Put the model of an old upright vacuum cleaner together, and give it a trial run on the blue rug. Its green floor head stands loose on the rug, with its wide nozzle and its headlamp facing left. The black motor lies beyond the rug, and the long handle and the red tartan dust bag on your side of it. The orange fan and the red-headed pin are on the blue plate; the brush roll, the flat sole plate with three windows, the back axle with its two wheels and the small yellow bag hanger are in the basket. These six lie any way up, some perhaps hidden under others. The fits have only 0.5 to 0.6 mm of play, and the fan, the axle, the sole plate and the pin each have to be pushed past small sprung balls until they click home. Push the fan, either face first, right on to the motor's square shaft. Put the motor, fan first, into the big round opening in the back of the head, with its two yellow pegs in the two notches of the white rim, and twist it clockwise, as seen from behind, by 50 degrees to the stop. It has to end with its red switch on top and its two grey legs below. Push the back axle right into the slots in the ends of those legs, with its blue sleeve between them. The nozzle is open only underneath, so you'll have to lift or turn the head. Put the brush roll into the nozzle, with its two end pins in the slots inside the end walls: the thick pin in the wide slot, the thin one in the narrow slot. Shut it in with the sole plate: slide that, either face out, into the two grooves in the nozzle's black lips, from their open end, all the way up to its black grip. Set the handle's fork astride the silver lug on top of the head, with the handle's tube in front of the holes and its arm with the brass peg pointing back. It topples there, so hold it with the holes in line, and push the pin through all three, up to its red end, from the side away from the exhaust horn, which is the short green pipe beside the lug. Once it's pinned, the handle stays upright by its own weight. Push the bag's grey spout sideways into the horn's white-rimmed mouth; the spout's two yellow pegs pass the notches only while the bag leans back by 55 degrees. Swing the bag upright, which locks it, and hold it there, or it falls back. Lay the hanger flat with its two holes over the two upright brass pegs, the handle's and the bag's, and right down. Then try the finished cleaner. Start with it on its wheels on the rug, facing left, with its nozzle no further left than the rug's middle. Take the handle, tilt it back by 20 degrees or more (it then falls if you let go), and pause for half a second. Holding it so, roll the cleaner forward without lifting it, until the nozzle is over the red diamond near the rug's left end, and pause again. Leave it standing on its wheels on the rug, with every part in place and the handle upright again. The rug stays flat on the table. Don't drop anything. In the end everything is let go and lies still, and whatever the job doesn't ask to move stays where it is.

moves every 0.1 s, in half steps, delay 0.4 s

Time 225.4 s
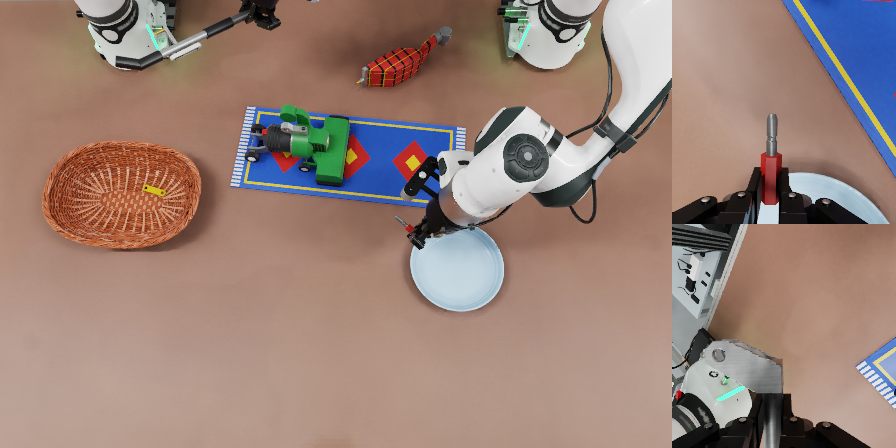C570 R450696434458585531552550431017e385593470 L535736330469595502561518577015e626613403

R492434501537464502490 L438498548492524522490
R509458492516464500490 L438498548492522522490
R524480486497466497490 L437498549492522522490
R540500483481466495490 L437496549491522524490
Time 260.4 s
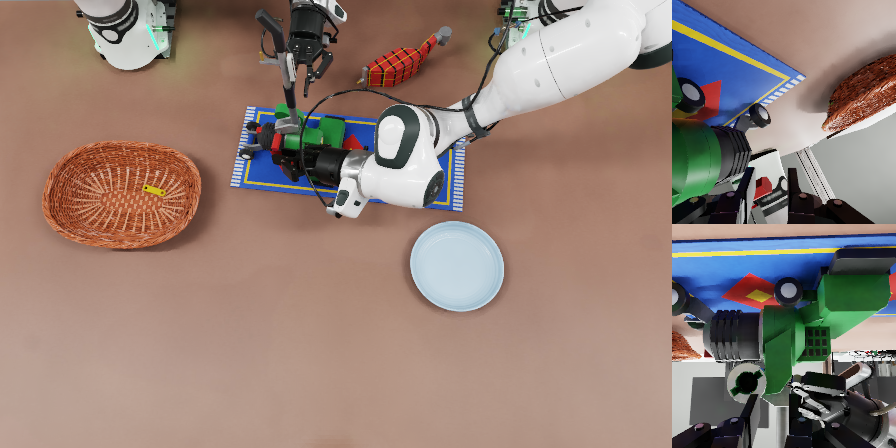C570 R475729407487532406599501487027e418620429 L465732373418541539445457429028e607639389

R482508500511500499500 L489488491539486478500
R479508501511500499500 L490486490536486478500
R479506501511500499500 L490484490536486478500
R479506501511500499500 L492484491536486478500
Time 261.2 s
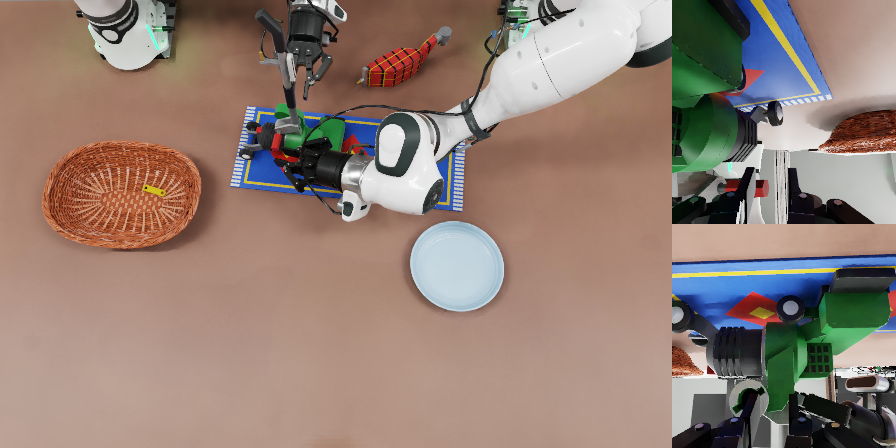C570 R475732408487540409599501486027e416619427 L466734374418540542453496412028e605639389

R481496498507498498500 L490482490537484476500
R481496498507498498500 L490482490536484478500
R480494496507498498500 L491482492536486478500
R481494495507498498500 L491482492536486478500
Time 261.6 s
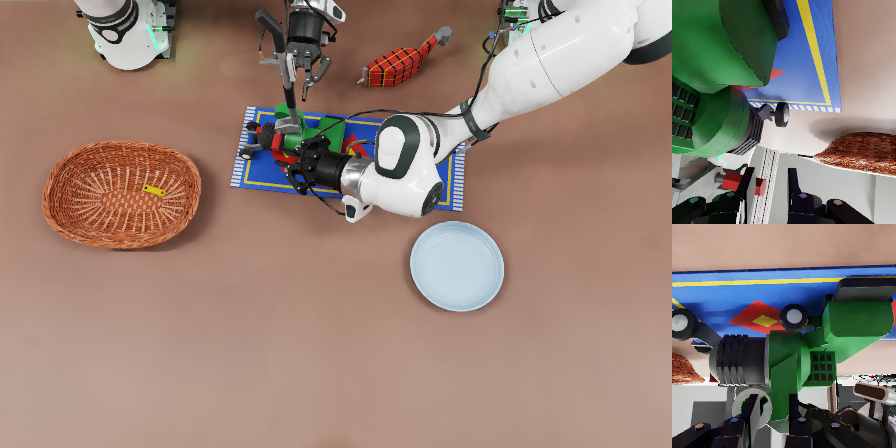C570 R474734408487543411599501486027e415619426 L466734374419540543460517410028e604638390

R481492495507498498500 L490480490536486478500
R481490495 L490480490536486478500
R481490495 L490480490536486478500
R481490495504498498500 L490480490536486478500
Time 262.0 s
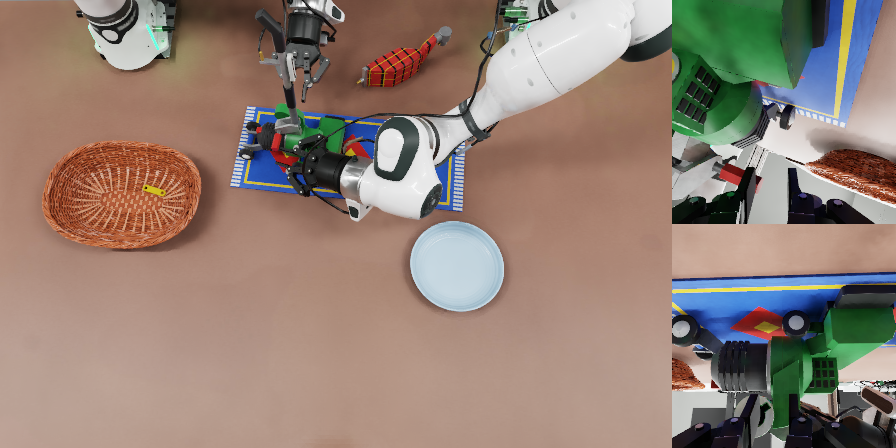C570 R473735408487545412599501486027e414619425 L466734374420540545469536412028e603638391

R482490493 L490480490537486476500
R482490493 L490478490537486476500
R482488493504498498500 L490478490535486477500
R482488493 L490478490535484477500
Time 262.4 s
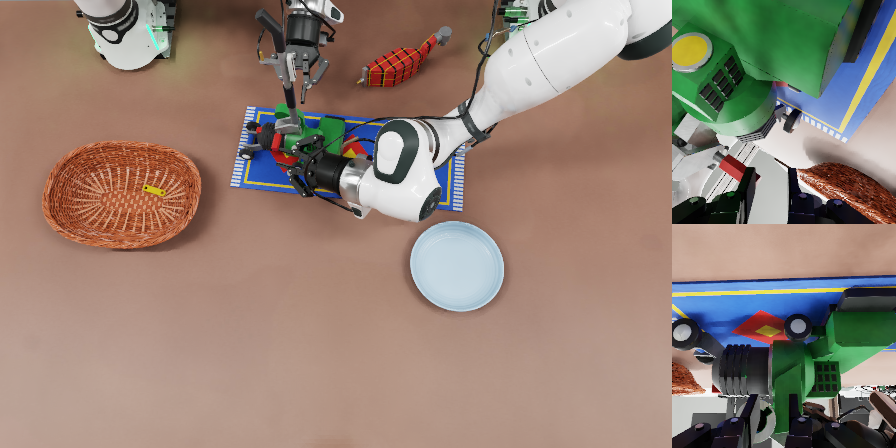C570 R473736408487547413599501486027e413619424 L466734374420539546480554418028e601638391

R482488493 L489476491535486477500
R484488492 L489476491535486477500
R484488492 L490476490535486477500
R484488492504498498500 L490476490536486475500
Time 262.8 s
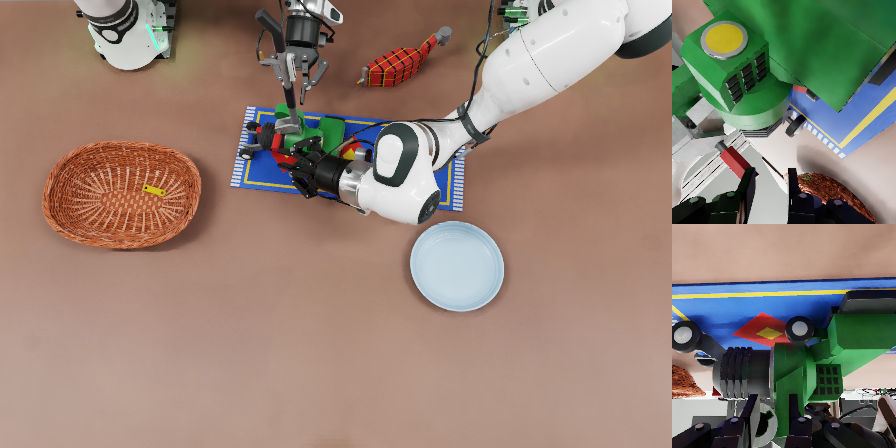C570 R473737408487548413599501486027e412618424 L466735373421539547492569429028e600638392

R484488492 L490476490537486476500
R485486490 L490476490536486478500
R484486492 L489476488535486477500
R485486493 L489476491535486477500
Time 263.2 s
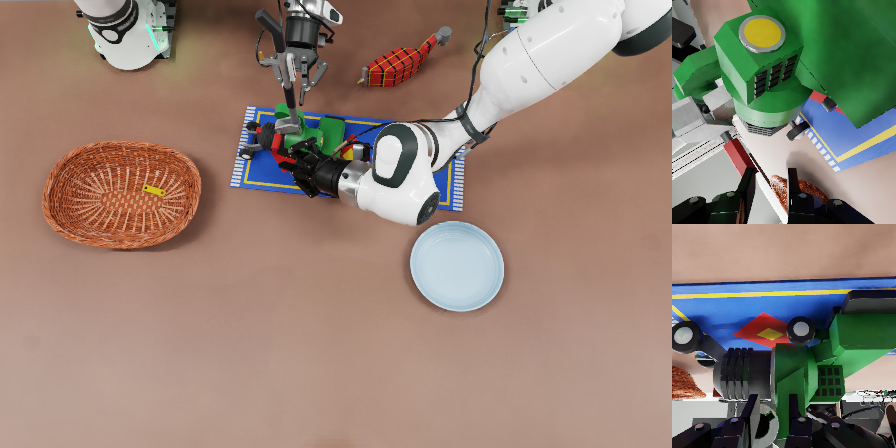C570 R472737407487549414599501485027e412618423 L466735374422539548504581441028e599637393

R485486493 L488476490535486477500
R485486493 L488474490535486477500
R485486490 L489474491536486475500
R485486490 L490474490536486475500
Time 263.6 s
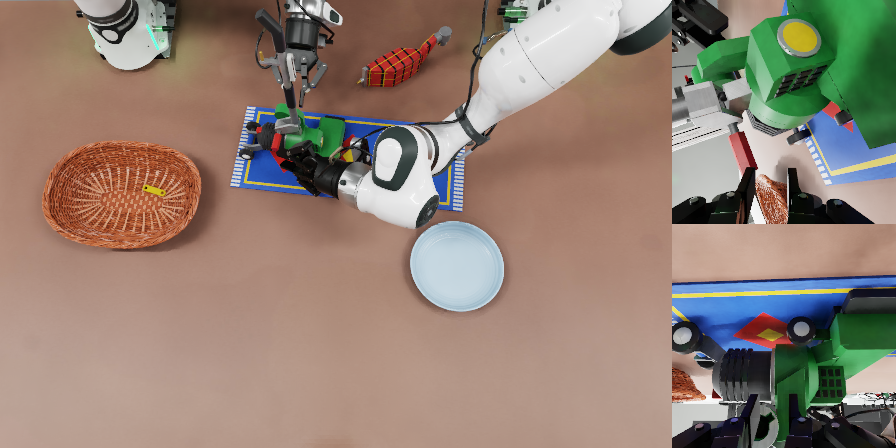C570 R472737406486550415599501485027e411618423 L466735373422539550517589457028e598637393

R484486487 L490472490536486475500
R486486486 L489472488533486475500
R486486489 L488472490525490482500
R488486490 L489472491514494489500
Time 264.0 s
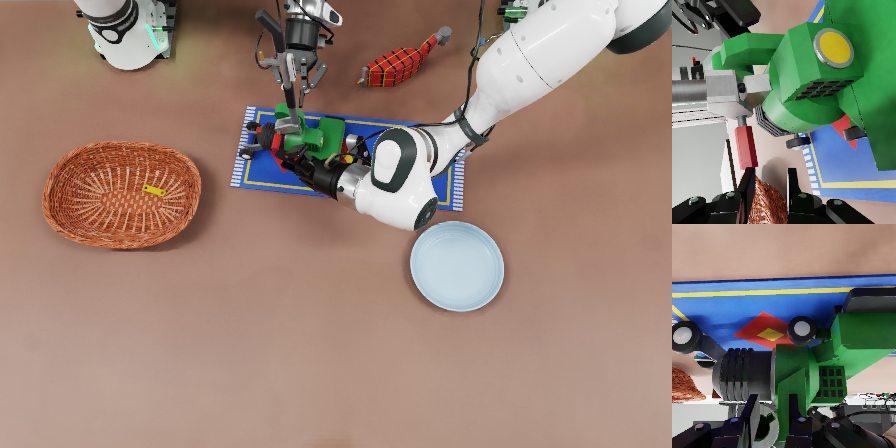C570 R472737406486550415599501485027e411618423 L466735373423539551530592475028e597637393

R488486493 L489472491508498494500
R488486493 L489474491504500495500
R489486494 L489474491
R492486494 L489474491
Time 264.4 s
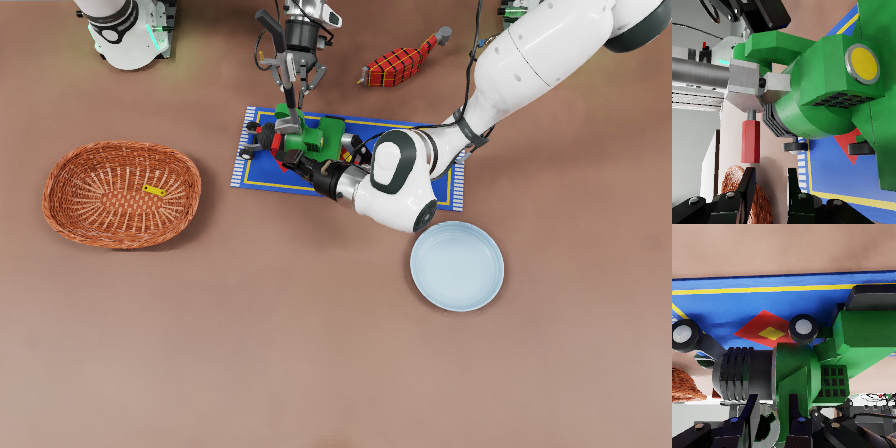C570 R471737405486550415599502484027e410617423 L466735373424539552540591490028e596637394

R497490497 L491476492
L494484495
L498492499
R503506503
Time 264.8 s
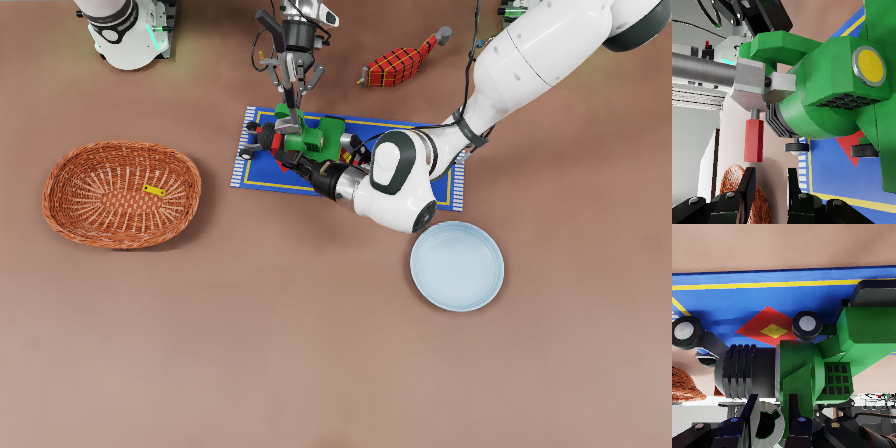C570 R470736404487551415599501486027e408615423 L466734373424538552541591492028e595637394

R503506503 L503506500
R503506503 L504508501
R503506503 L502506501
R503506503 L500504503
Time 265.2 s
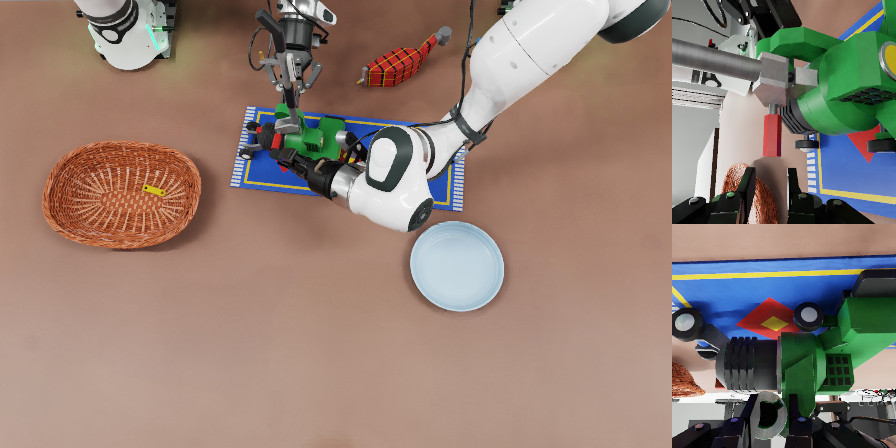C570 R470734404488550414599500487027e407613425 L464731372425540552542590492028e593635396

R503506503 L500504503
R503506503 L500504503
R503506503 L500504503
R503506503
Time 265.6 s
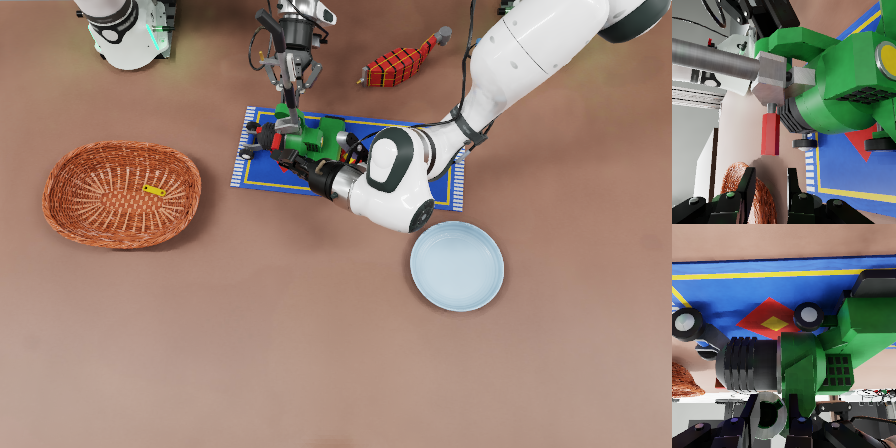C570 R470734404488550414599500487027e407613425 L465731372425540552542590492028e593635396

R502506501
R502504501
L498496499
hold
hold
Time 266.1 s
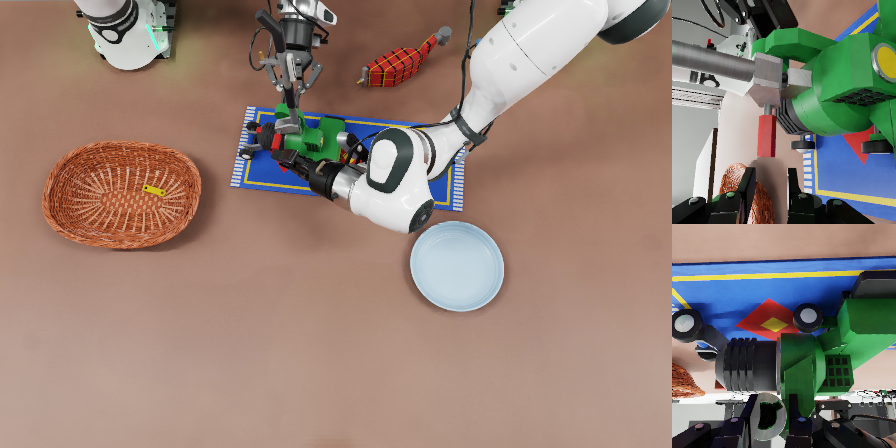C570 R470735404488550414599500487027e407614424 L465732372425540552542590493028e593636396

hold
hold
hold
hold
